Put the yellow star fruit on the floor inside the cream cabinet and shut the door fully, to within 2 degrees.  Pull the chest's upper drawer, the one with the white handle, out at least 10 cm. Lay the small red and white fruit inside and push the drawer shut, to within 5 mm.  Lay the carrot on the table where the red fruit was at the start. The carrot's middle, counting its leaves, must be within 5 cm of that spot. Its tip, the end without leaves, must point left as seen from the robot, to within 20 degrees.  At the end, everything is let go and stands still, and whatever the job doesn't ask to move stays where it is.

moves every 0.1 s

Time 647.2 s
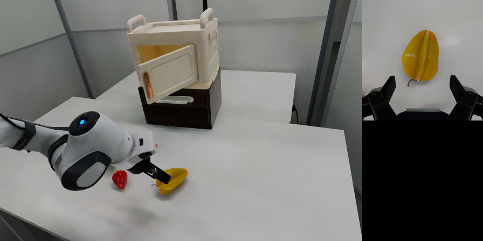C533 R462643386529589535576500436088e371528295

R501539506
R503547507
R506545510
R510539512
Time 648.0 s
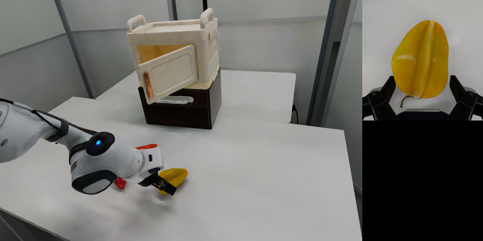C533 R465660390529589535576500435088e379532313

R516506522
R513505518
R508504513
R505503509
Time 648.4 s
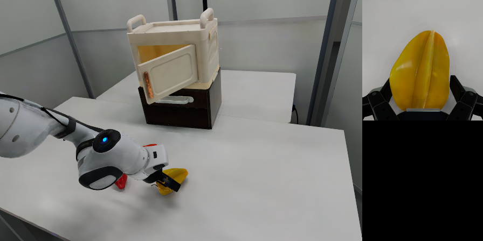C533 R467661393530589534576499435088e381534317

R502502507500500501460
R502501506500500501460
R502501506500500501460
R501502506500500501460
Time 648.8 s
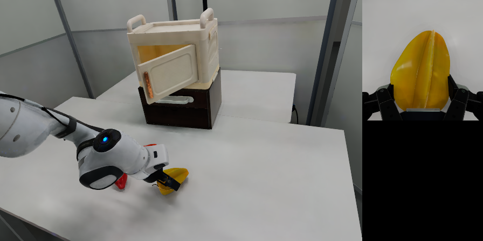C533 R468661394530589534576499435076e381534317

R501502506500500501460
R501502506500500501460
R501502506
R501502506
R501502505
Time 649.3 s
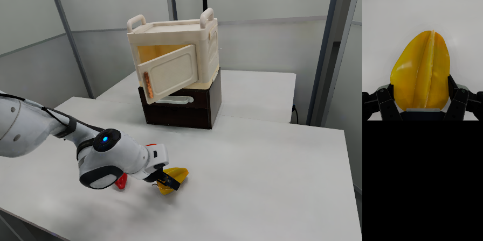C533 R468661394530589535576499435076e381534318

R501502504
R501488502
R501474500
R500461500
